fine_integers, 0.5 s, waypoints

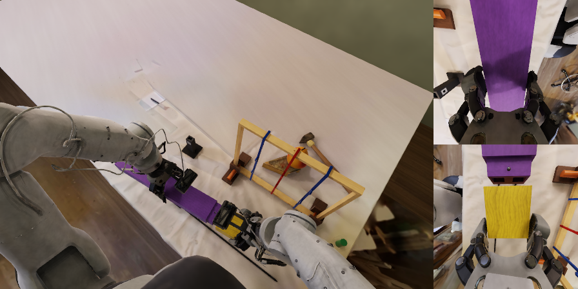R 327 62 111, -9 48 -87, 98 20 0, 85. L 282 308 111, 6 -34 -94, -98 -18 0, 82. Camera 177 17 868, 38 33 -86, 66 -75 0
32733,6230,11072,-17152,-20966,-4559,8536,28171,30781,11051,22176,-18540,3907,8208

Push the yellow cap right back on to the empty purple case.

32616,7622,11300,-17255,-20905,-4732,4430,28159,30781,11052,22173,-18536,3904,4215
